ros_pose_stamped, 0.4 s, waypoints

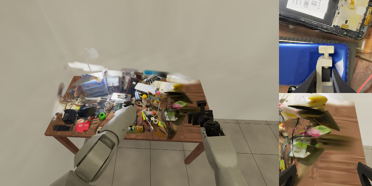R 606 -282 253, 80 -6 -60, 3 -99 14, 89. L 697 138 40, 28 7 -96, 22 -98 0, 23. Base. Camera 158 57 973, 64 1 -77, 1 -100 0
right_pose: {position: {x: 0.6063, y: -0.2824, z: 0.2530}, orientation: {x: 0.893, y: 0.044, z: 0.445, w: 0.054}}
right_gripper: {position: 0.0889}
left_pose: {position: {x: 0.6967, y: 0.1381, z: 0.0396}, orientation: {x: -0.983, y: -0.110, z: -0.145, w: 0.018}}
left_gripper: {position: 0.0228}
base: {forward: 0.0000, left: 0.0000, turn_left: 0.000}

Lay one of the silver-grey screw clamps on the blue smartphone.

right_pose: {position: {x: 0.6058, y: -0.2831, z: 0.2537}, orientation: {x: 0.893, y: 0.045, z: 0.445, w: 0.054}}
left_pose: {position: {x: 0.6987, y: 0.1321, z: 0.0376}, orientation: {x: -0.984, y: -0.106, z: -0.144, w: 0.016}}
left_gripper: {position: 0.0000}
base: {forward: 0.0000, left: 0.0000, turn_left: 0.001}
